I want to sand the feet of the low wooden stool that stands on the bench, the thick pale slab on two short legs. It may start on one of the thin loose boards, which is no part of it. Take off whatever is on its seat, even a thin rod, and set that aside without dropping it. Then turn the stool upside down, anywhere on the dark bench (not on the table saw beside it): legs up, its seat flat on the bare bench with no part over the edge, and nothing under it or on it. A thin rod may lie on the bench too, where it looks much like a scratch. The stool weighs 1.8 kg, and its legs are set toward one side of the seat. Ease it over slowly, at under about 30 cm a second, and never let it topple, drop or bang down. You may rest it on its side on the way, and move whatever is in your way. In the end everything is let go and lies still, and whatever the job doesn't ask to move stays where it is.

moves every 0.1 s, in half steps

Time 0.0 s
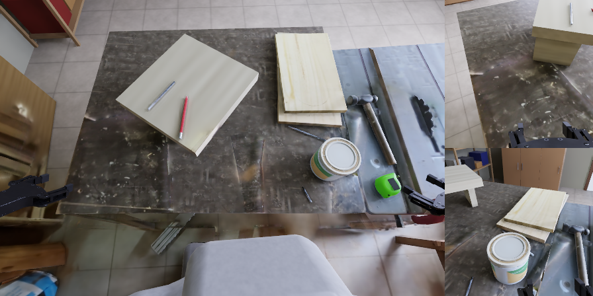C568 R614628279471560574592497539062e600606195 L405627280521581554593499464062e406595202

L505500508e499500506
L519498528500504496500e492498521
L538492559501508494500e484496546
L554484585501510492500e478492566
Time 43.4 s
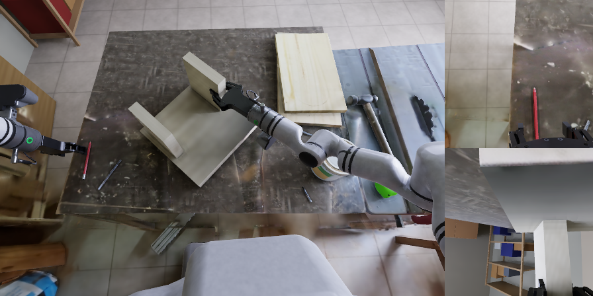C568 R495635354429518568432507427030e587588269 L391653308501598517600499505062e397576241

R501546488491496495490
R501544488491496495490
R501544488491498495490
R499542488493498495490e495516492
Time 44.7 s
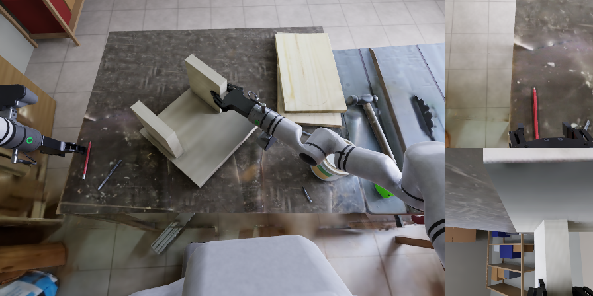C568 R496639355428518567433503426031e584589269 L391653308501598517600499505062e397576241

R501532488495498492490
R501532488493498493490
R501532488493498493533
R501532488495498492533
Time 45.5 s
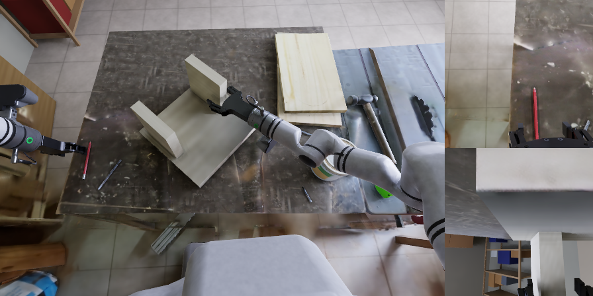C568 R495643353427522565434503425062e584589269 L391653308501598517600499505062e397576241

R504502502
hold
R519474486
R533446469
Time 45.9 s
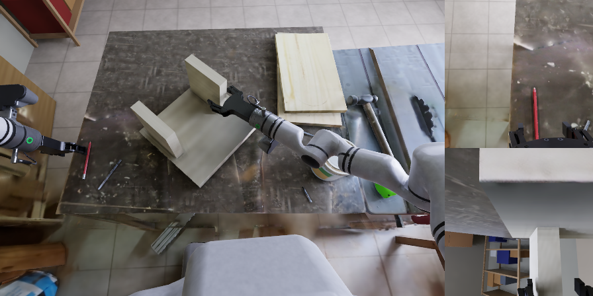C568 R497639351427522565434504425062e589588268 L391653308501598517600499505062e397576241

R547430467
R547432469
R538428474
R532426479
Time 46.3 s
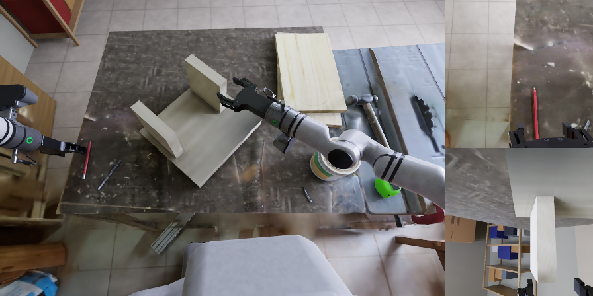C568 R504623345427521565434505425062e604584261 L391653308501598517600499505062e397576241

R526426479
R522424480
R515448493
R509468509
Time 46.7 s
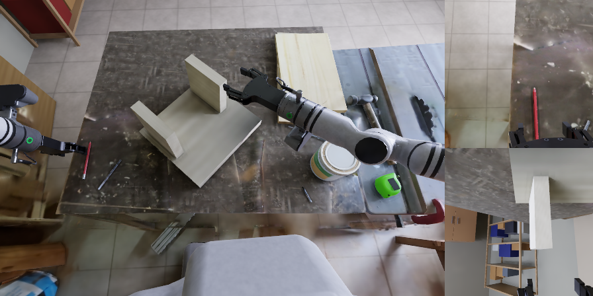C568 R508612342428522566433503425062e609571263 L391653308501598517600499505062e397576241

hold
hold
hold
hold
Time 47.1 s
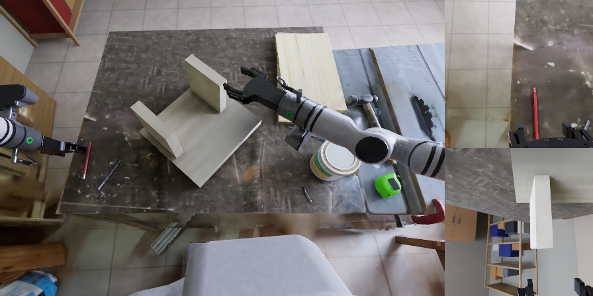C568 R507612342428522565433503425062e609570263 L391653308501598517600499505062e397576241

hold
hold
hold
hold
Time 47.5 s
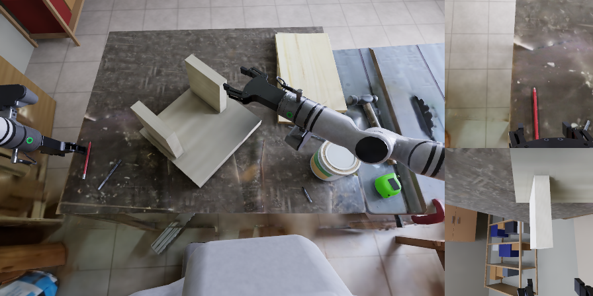C568 R507612342428522565434503425062e609570263 L391653308501598517600499505062e397576241

hold
hold
hold
hold
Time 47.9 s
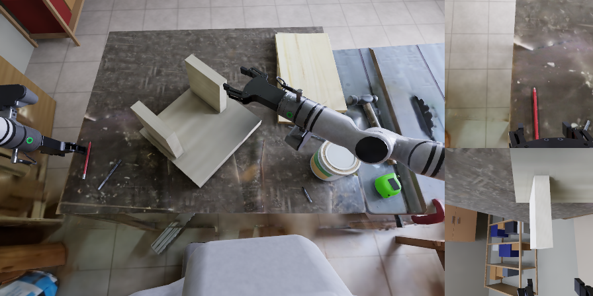C568 R507612342428522565434503425062e609570263 L391653308501598517600499505062e397576241

done
